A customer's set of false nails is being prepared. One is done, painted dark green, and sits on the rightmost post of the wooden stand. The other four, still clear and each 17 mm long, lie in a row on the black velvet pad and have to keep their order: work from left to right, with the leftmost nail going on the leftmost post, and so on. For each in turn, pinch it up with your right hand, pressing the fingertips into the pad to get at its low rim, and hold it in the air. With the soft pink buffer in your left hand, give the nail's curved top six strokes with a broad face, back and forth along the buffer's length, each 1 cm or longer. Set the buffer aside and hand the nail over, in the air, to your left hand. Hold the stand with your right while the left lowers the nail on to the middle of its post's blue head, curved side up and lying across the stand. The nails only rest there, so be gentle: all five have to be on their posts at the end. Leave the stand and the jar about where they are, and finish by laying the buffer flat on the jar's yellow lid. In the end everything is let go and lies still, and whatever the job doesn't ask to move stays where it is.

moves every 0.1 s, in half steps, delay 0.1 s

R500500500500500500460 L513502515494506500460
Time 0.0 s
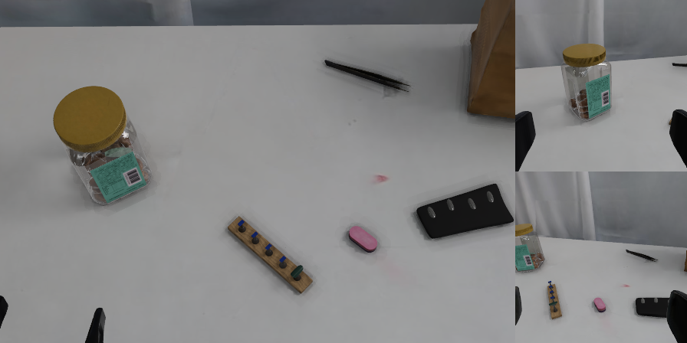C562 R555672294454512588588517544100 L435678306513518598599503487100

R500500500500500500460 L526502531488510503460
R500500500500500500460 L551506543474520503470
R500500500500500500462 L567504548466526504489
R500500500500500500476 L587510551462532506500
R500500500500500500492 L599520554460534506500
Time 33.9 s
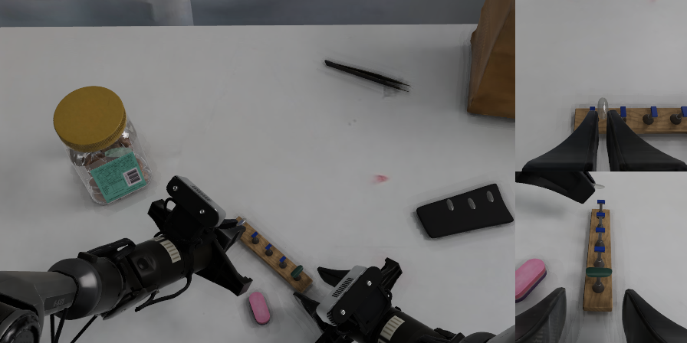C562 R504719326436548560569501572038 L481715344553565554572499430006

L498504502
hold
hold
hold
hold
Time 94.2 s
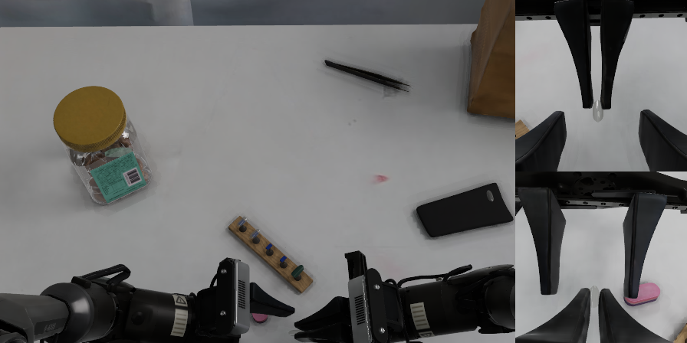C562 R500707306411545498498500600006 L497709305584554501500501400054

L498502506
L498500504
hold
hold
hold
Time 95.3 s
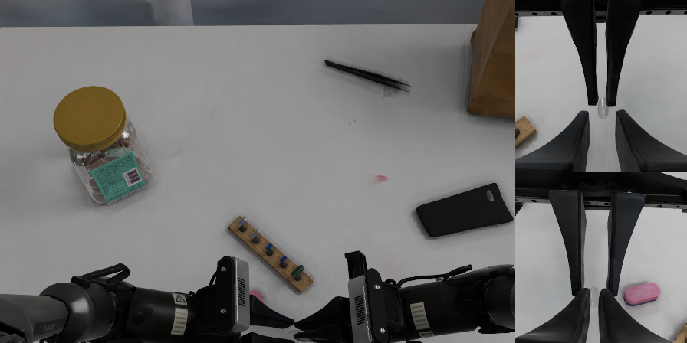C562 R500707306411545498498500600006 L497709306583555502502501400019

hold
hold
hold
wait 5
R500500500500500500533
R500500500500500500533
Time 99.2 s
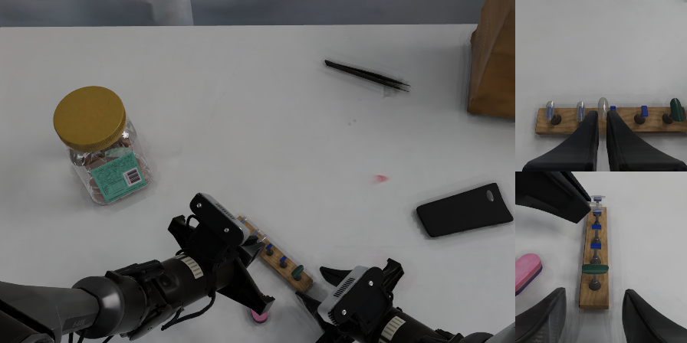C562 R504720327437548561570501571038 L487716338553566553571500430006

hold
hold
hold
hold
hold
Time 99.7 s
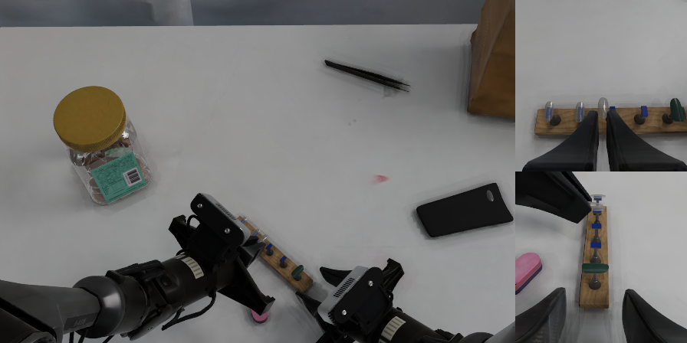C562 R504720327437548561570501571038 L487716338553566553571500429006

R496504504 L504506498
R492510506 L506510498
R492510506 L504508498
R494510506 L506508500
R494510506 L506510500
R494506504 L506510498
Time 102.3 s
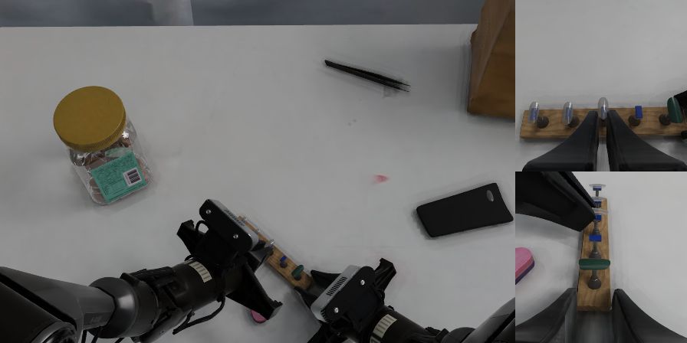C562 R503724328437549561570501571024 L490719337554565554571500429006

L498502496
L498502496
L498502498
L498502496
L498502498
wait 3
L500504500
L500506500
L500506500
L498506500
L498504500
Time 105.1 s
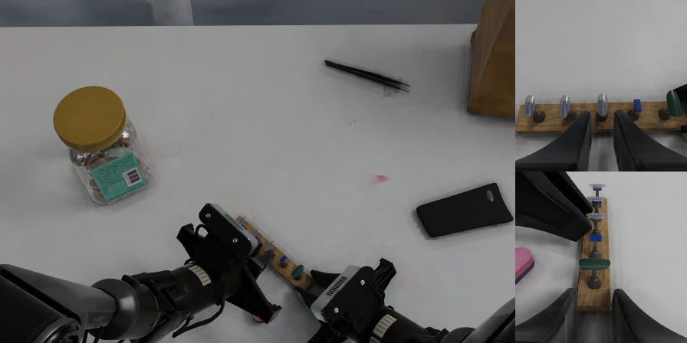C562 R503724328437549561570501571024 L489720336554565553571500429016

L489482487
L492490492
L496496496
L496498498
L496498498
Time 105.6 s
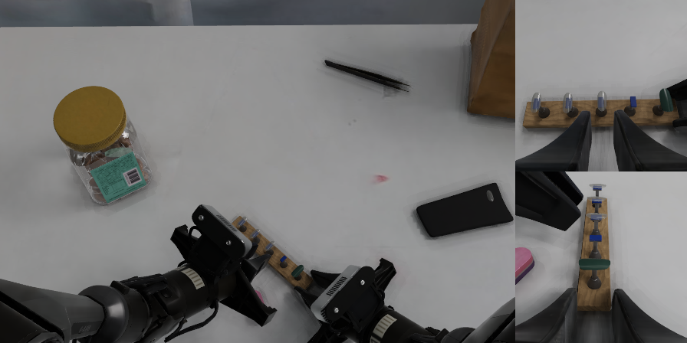C562 R503724328437549561570501571024 L488718335554565554571500429016

L498498498
hold
hold
hold
hold
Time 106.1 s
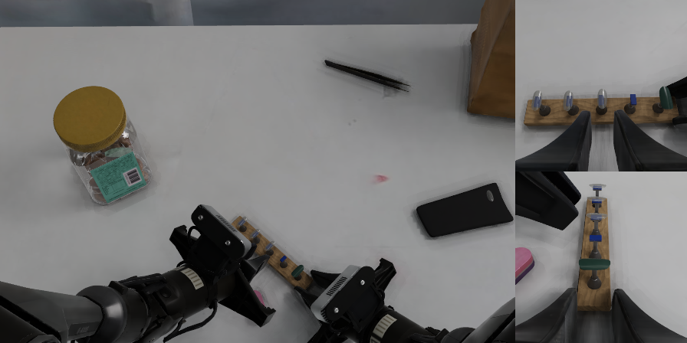C562 R503724328437549561570501571024 L488718335554565553570500429016

hold
R500500500500500500511 L495492486502508500538
R500500498500500500511 L488484471504516502538
R518488495500500500506 L491488452504532502523
R535478490 L499494442504546502500
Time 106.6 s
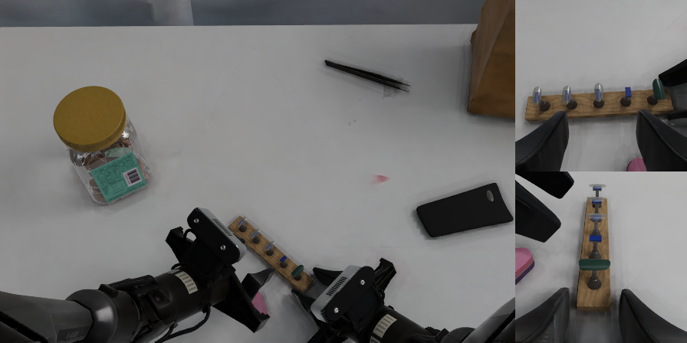C562 R503724328437548561570501571033 L486716332556565551567501425052

R562470497500508500500 L507506440500554502500
R583468507498518500500 L513516439496558500500
R602468524498528500500 L513528451494550500500
R616472536498534500500 L512540465492540500500
R633476549498540498500 L509528485496522498500
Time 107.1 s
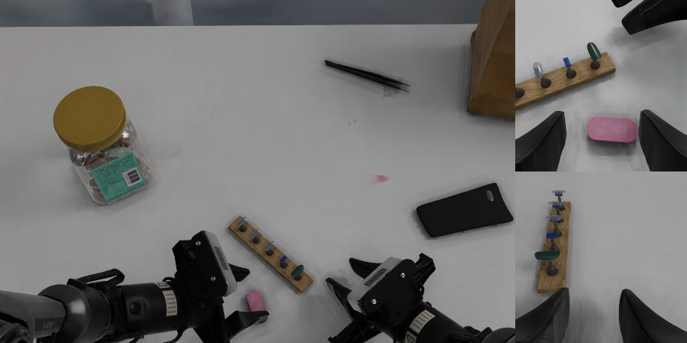C562 R517718331444548567577501564034 L486719321568568528537501407054

R643482558498544498500 L508512496498510498500
R642486560498546500500 L508500502
R636490558498544500500 L508498504
R625494553498540500500 L506498504
R615496552500536500500 L506500502
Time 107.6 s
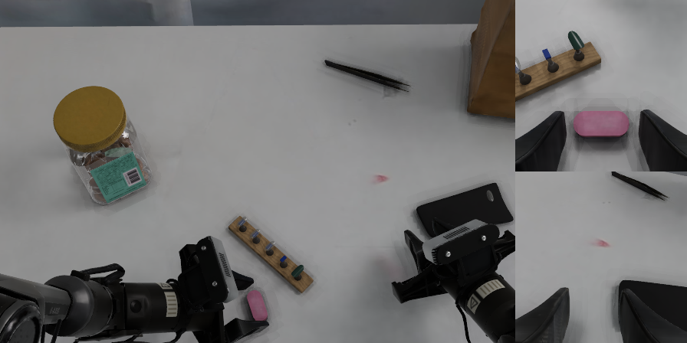C562 R541714343464547581592501540034 L486722319569568522531500405054

R601498550500532500500 L506500502
R591504547500528500500 L504500500
R578516540496524498500
R570524532494520498500
R550532525494512498500
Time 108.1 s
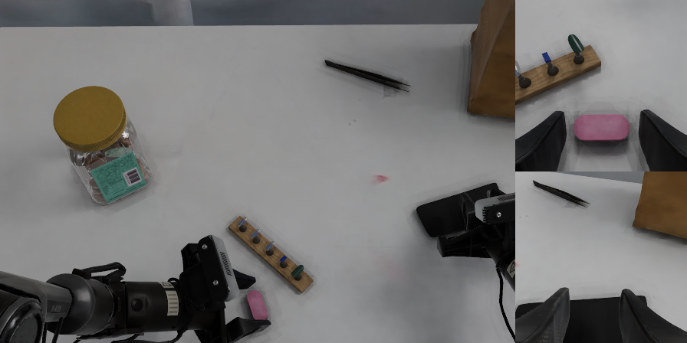C562 R563713355484544588598501517034 L487722320570568522530499405054

R535538518494506500500
R519528509
R508514504
R502504502
hold
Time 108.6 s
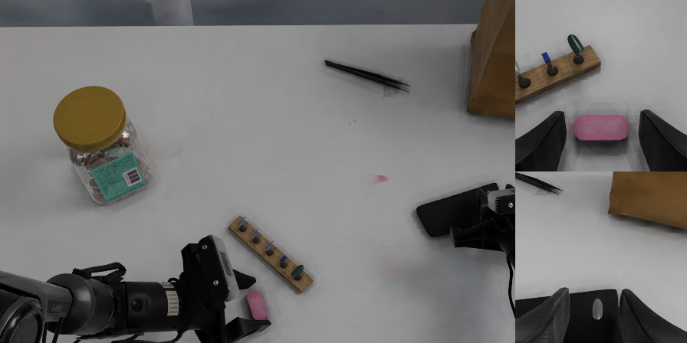C562 R568718358488547587599501513034 L487722320570568522530499405054

hold
hold
hold
R502502498500500500486 L500506502
R502502498500500500486 L500514504
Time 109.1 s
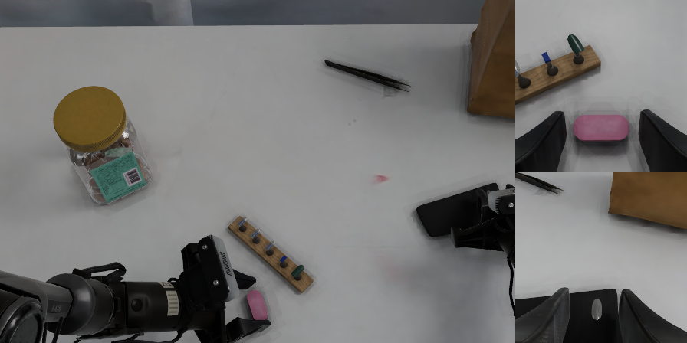C562 R568718358488547587599501513030 L487722320570568522530499405054

R500510500500500500493 L500516504
R500518498 L500514502
R500520500 L500510504
R500518500 L500508502
R502516500 L500504500
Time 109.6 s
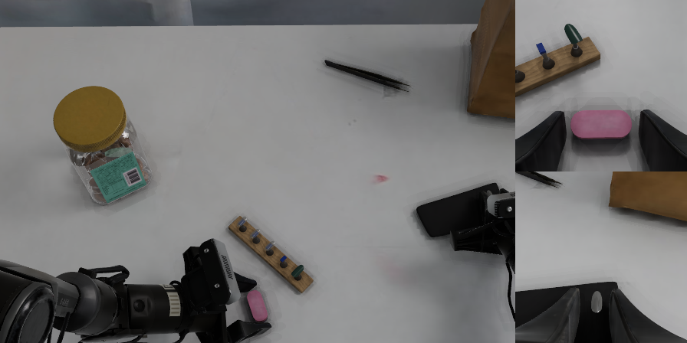C562 R568720358488547587599501513020 L487725320570568521530499405054

R502514498
R502514498
R502516496
R500512496
R500510496
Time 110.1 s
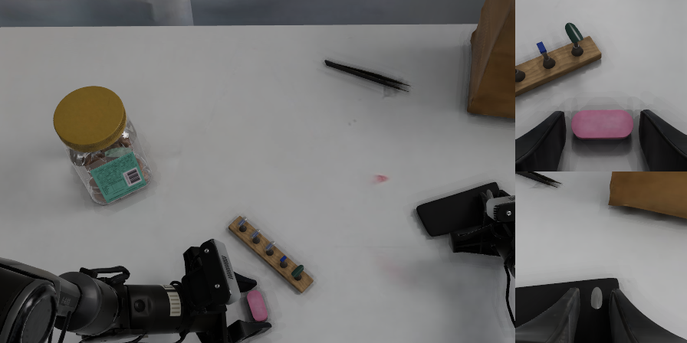C562 R569722358488545588599502513020 L487725320570568522530499405054

R500510494
R500510494
R500510494
R500510494
R500510494
R500510494
R500510494
R500510496
R500508496
R500508496
R502506496
R502506496
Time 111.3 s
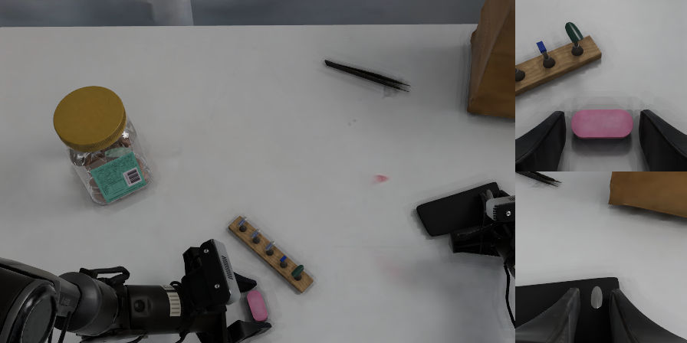C562 R569722358488545588599502513020 L487725320570568522530499405054

R502506496
R500506496
R500506496
R500504496
R502504498
R502504498
hold
R500502498500500500487 L500500500500500500479
R500502498500500500487 L500500502500500500479
R500502498500500500495 L500500500500500500491
hold
R500504498
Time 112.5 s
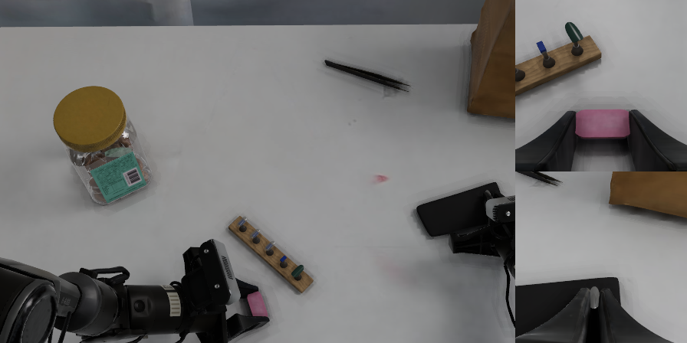C562 R569722358488545588599501513006 L487725320570568522530499405036

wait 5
R500486506504500500500 L500494502
R499472512508500500500 L500490502
R499460510510500501500 L500470496502504496500
R500448508512500501500 L499450490506506492500
R500440508514500501500 L498434470509516483500
R499436512518500501500 L497428452511522477500
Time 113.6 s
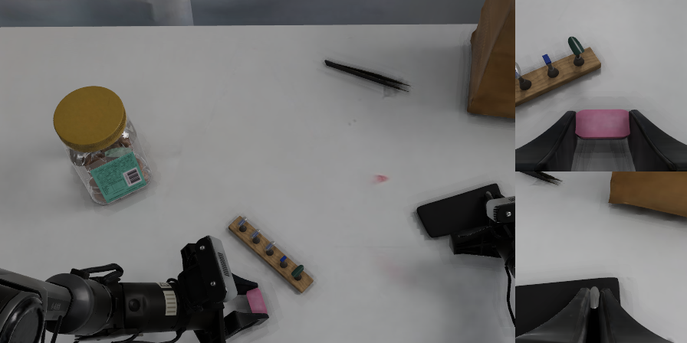C562 R569722357488546588599501513006 L487720319573565522529500404036

R480434503518494503500 L500430438509528473500
R463434492516486503500 L506434430507532474500
R441436477514474505500 L521450441505536478500
R422440466512464507500 L531462454505538480500
R401444452509452512500 L525478475503526488500
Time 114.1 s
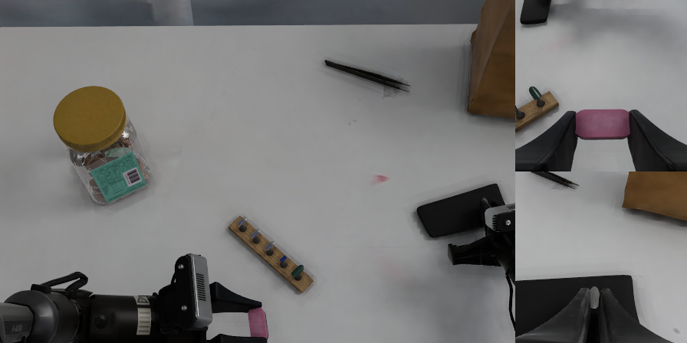C562 R566718353484547587598501518006 L488708309585551511512501401036

R389446442509446514500 L513490489502514494500
R374446429507436514500 L506498496502508500500
R365446419507430514500
R363446418507426512500
R363450416509424512500
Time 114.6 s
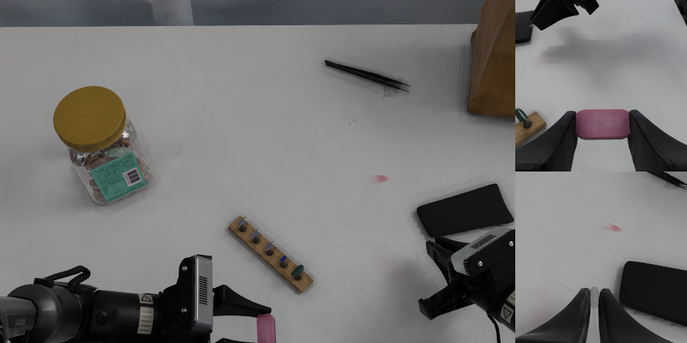C562 R542715336447548570582509557006 L491705306589546503503501400036

R369452417511422509500
R373452421513422509500
R380450429514422507500
R384450432516424507500
R396456440518430505500
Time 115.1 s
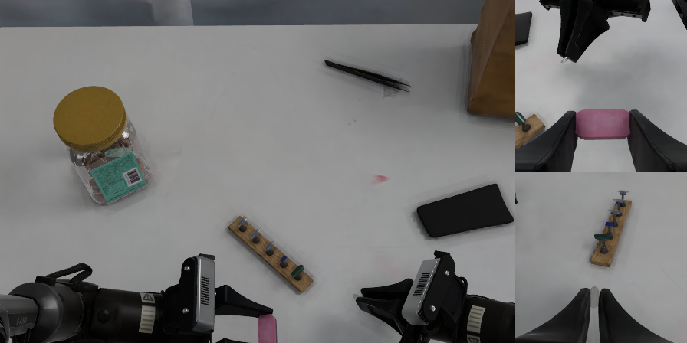C562 R517712317418547532542510590006 L491705306589546502501502400036

R407460445518436505500
R422466458518446505500
R432468468516452505500
R455470483512468505500
R474470493508482506500
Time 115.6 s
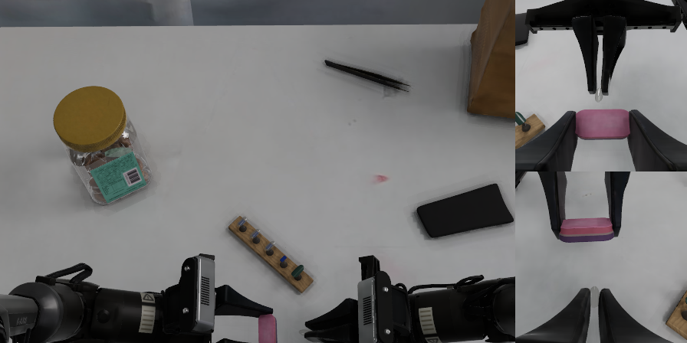C562 R503710308412547504506502600006 L491705306589546502501502400036

R484472499504492508500
R488472503504496508500
R488470505504496508500
R488470505504496508500
R490472503504496508500
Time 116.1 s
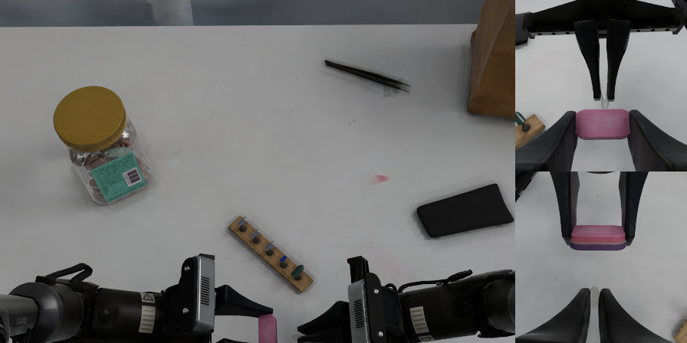C562 R500710306412548499499501600006 L491705306589546502501502400036

R492476500504498508500
R494482498502498506500
R496488500
R498494500
hold
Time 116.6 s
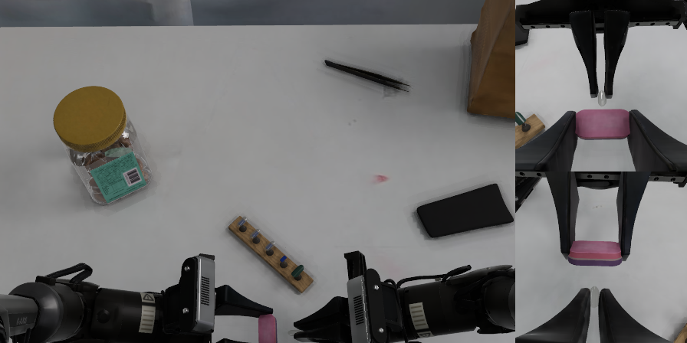C562 R499707307411545498498499600006 L491705306589546502501502400036

hold
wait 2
L512500501498500496500
L522502503498498492500
L526502503500498492500
L526498507502498494500
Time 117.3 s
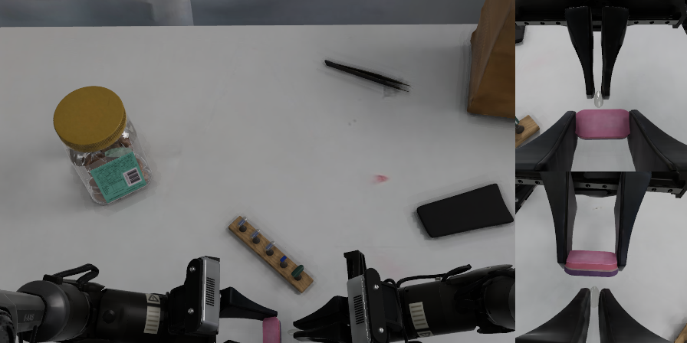C562 R499707307411545498498499600006 L493707306589546501501500400036

L520496505
L514498505
L506498506
L502498506
L502496506
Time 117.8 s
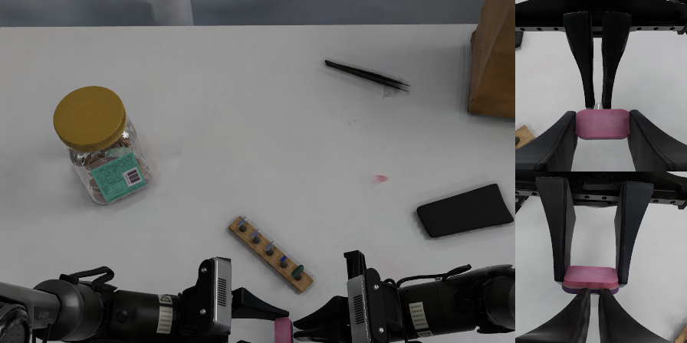C562 R499707307411545498498499600006 L496707306589545501501500400036

L502496506
L502496506
L502496504
L502496504
L500496502
hold
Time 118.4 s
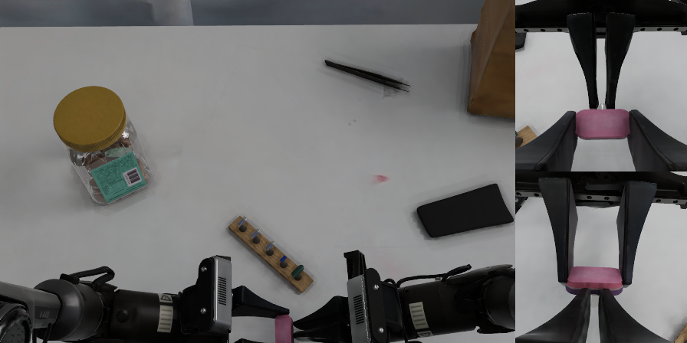C562 R499707307411545498498499600006 L496707306590544502501501400036

hold
L502500500
L504504500
L503504510502496500500
L501502518504492502500
L499502516504492502500
L499504510502494502500
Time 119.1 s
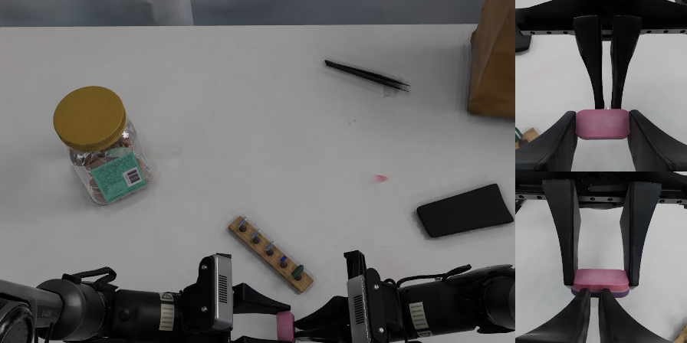C562 R499707307411545498498499600006 L497707308590543504504502400036

L499504484498506502500
L498506460492516504500
L498506462492516504500
L498504470494512502500
L498502504500498502500
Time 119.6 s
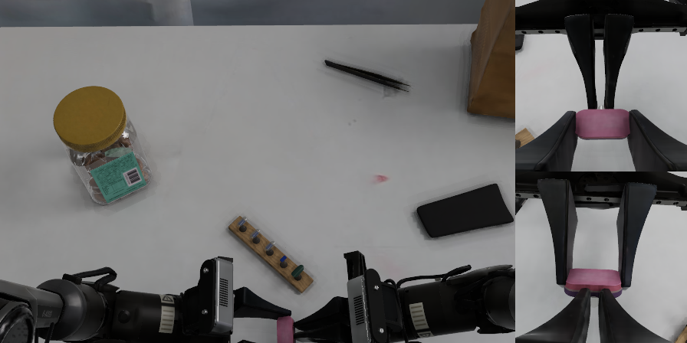C562 R499707307411545498498499600006 L496707306590544501501501400036

L498502532506486502500
L498502528506488502500
L497504520504490502500
L497504488498504502500
L498506462492516502500
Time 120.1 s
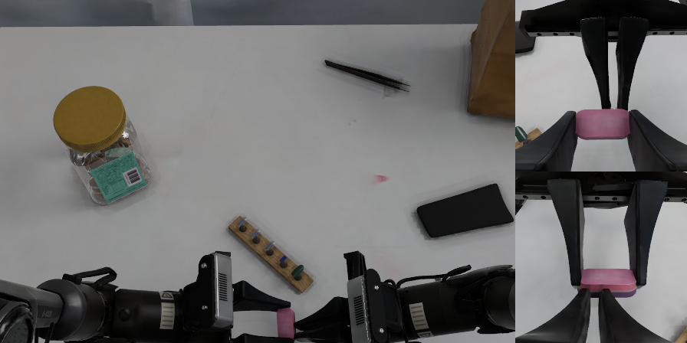C562 R499707306411545498498499600006 L497707309590543505505503400036

L498506464492516504500
L498504472494512502500
L498502506500496502500
L498502532506484502500
L498502530506486502500
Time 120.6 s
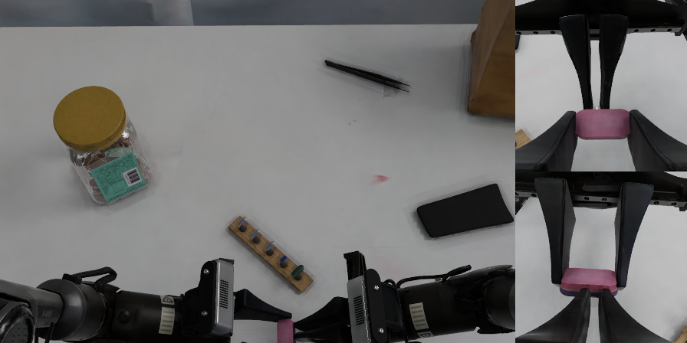C562 R499707306411545498498499600006 L497707305590544499499500400036

L497504518504492502500
L497504486498506502500
L498506460492516502500
L498506462492516502500
L498504472494512502500
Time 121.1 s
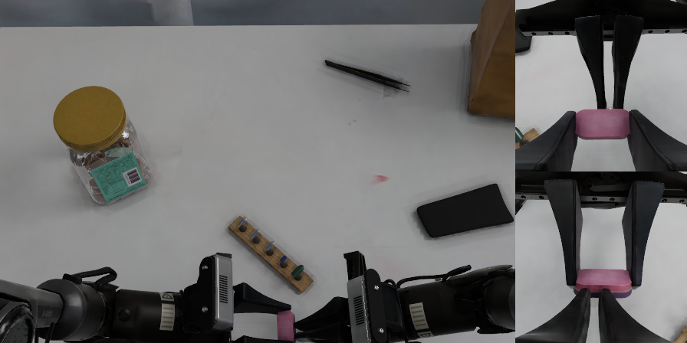C562 R499707306411545498498499600006 L497707307590544502501502400036

L498502506500496502500
L498502532504484502500
L498502530504486502500
L497504520504490502500
L479502513502492504500
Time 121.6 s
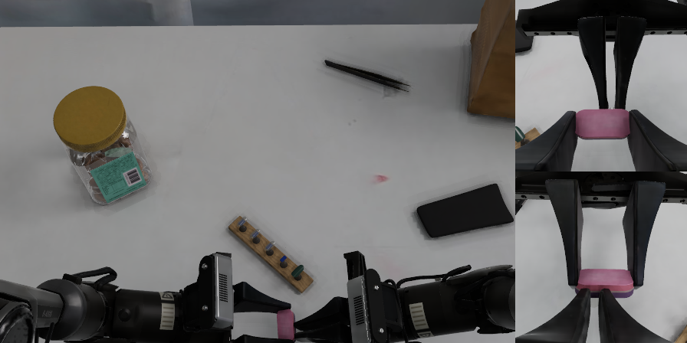C562 R499707306411545498498499600006 L497707308590543505504502400036

L459502512500490508500
L453520525497480516500
L456540531493474524500
L466556534489474527500
L472560538487474527500
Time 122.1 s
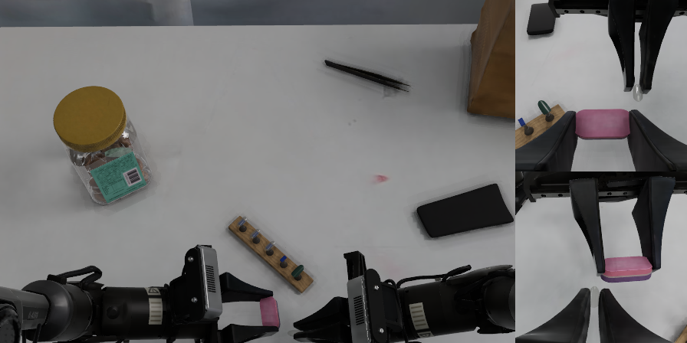C562 R499707306411545498498499600006 L491709313586549514514503401036

L480558533487478525500
L486556529489480523500
L489550523489484521500
L491548517489486519500
L491540511493492514500
